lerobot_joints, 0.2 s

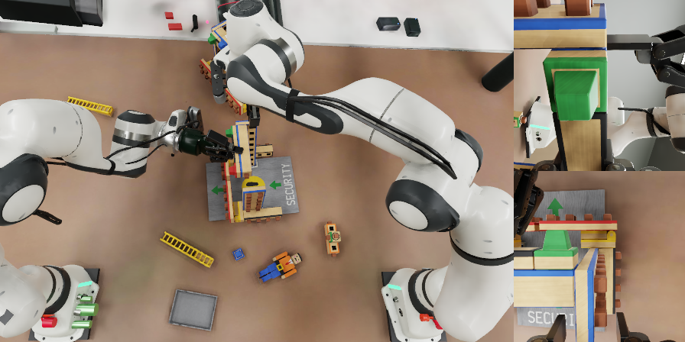R joints 41 39 9 -62 -2 95 -50, 477 -22 265, -14 -2 -99, 98 13 -14, 48. L joints -34 24 3 -127 -106 95 54, 367 16 257, -27 -96 5, 14 2 99, 32. Camera -12 -4 1117, 35 -4 -93, 0 -100 4
{"right_j1.pos": 40.9, "right_j2.pos": 39.0, "right_j3.pos": 8.5, "right_j4.pos": -62.4, "right_j5.pos": -1.8, "right_j6.pos": 94.5, "right_j7.pos": -49.9, "right_grip.pos": 53, "left_j1.pos": -34.4, "left_j2.pos": 24.3, "left_j3.pos": 2.9, "left_j4.pos": -126.5, "left_j5.pos": -105.6, "left_j6.pos": 94.7, "left_j7.pos": 54.1, "left_grip.pos": 36}

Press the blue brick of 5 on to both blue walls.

{"right_j1.pos": 42.3, "right_j2.pos": 34.5, "right_j3.pos": 8.1, "right_j4.pos": -64.3, "right_j5.pos": -1.3, "right_j6.pos": 92.3, "right_j7.pos": -38.2, "right_grip.pos": 98, "left_j1.pos": -34.4, "left_j2.pos": 24.3, "left_j3.pos": 2.9, "left_j4.pos": -126.5, "left_j5.pos": -105.6, "left_j6.pos": 94.7, "left_j7.pos": 54.1, "left_grip.pos": 0}
